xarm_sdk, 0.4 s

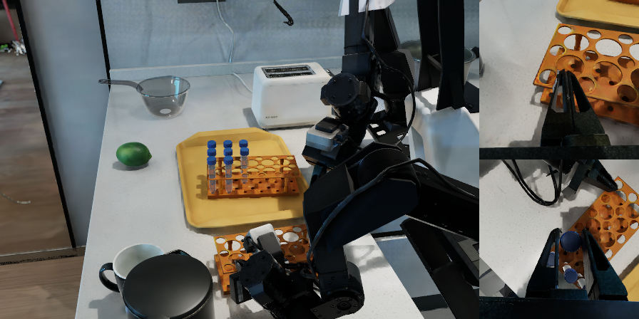R 294 98 180, 46 49 -74, 74 -68 0, 21. L 430 120 67, 38 -88 -30, -92 -38 -4, 0. Camera 491 745 658, -8 -85 -51, -100 10 0
right.set_servo_cartesian([293.5, 98.0, 180.0, 179.8, -42.4, 47.5])
right.set_gripper_position(173)
left.set_servo_cartesian([429.5, 119.6, 66.9, -172.2, -72.7, -74.8])
left.set_gripper_position(0)

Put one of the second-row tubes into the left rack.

right.set_servo_cartesian([293.3, 97.8, 174.7, 179.8, -42.4, 47.3])
right.set_gripper_position(85)
left.set_servo_cartesian([422.8, 122.8, 52.3, -179.8, -70.7, -67.1])
